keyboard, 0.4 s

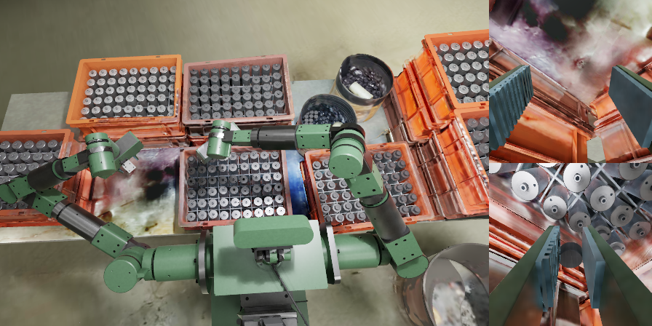R -111 947 401, -15 98 15, -75 -1 -66, 17. L -410 888 335, -15 98 15, -69 0 -72, 59. Camera 1128, -1 94 35, 100 1 0

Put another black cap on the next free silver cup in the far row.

R> a17 f49 w1 x17
